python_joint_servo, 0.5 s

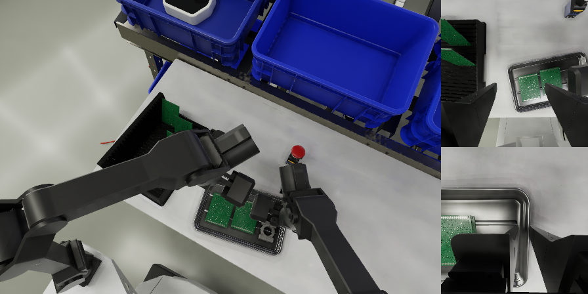R joints 30 112 70 -42 3 23, 317 -115 17, 11 0 -99, 12 -99 1, 12. L joints -37 100 84 -61 -8 -32, 308 86 149, 25 -3 -97, -7 -100 1, 66. Camera 142 -1 770, 35 15 -92, 42 -91 1
right.servo_j([0.530, 1.959, 1.220, -0.739, 0.053, 0.404])
right.gripper.move(0.012)
left.servo_j([-0.650, 1.750, 1.468, -1.071, -0.131, -0.567])
left.gripper.move(0.066)

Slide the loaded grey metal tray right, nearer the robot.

right.servo_j([0.529, 1.944, 1.230, -0.761, 0.053, 0.402])
right.gripper.move(0.000)
